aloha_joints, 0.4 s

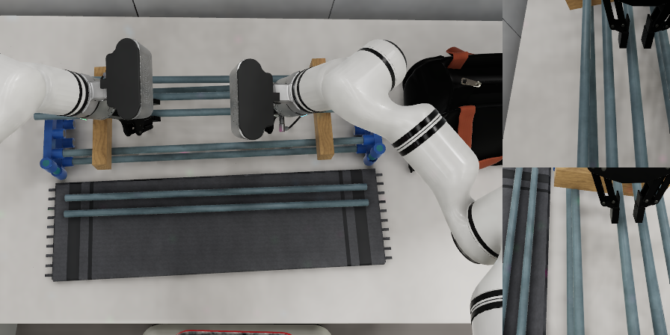R joints 63 100 -110 -60 -114 -71 124, 458 -18 154, 22 39 -90, 97 3 25, 20. L joints -48 -92 99 68 116 79 -114, 453 141 154, 23 -36 -90, -97 -4 -23, 21. Camera 145 -4 981, 25 -2 -97, 0 -100 2
[-0.833, -1.606, 1.722, 1.186, 2.018, 1.387, -1.991, 0.34, 1.107, 1.741, -1.929, -1.045, -1.994, -1.239, 2.165, 0.32]

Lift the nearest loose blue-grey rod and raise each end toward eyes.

[-0.834, -1.645, 1.739, 1.106, 2.035, 1.328, -1.938, 0.32, 1.103, 1.781, -1.938, -0.961, -2.001, -1.184, 2.108, 0.32]
